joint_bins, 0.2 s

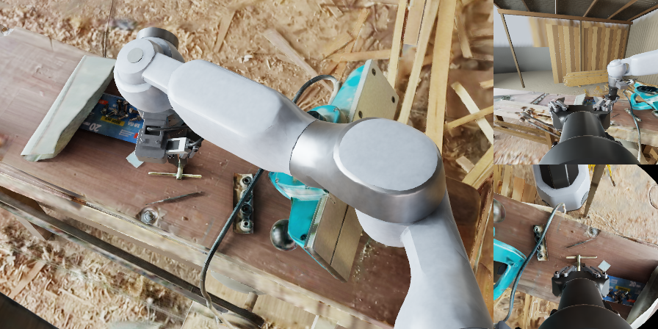R joints -160 -92 109 47 -11 30 -75, 592 47 12, 4 -1 -100, 17 99 -1, 9. L joints 100 -62 -73 -136 -41 33 21, 420 330 258, 93 -26 -25, -26 -96 0, 90. Camera 121 -26 941, 44 -4 -90, -10 -100 0

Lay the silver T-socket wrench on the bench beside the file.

131 128 124 129 133 128 130 65 128 128 128 128 128 128 128 255
